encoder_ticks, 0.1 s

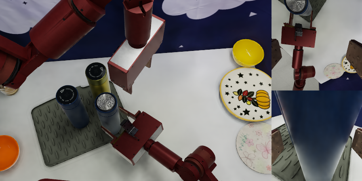R joints 114 -84 -136 -86 44 25 -23, 363 64 123, 55 80 -26, 82 -57 0, 74. L joints -22 113 140 35 -76 -124 56, 391 -5 380, 0 0 -100, 89 -45 0, 74. Camera 80 -32 962, 42 4 -91, 9 -100 0
3343,1096,500,1069,2548,2337,1782,74,1796,3339,3638,2447,1185,635,2680,74

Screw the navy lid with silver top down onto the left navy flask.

3328,1104,521,1032,2537,2367,1787,74,1796,3339,3638,2447,1185,635,2680,74
